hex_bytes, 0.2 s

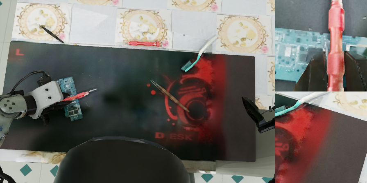R 279 597 95, -30 59 75, 95 8 31, 82. L -190 730 101, 63 74 23, 36 -1 -93, 14. Camera 750, 0 99 17, 100 0 0

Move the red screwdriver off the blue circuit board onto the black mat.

8008008008008008000008337F87A483B8027BBFFF
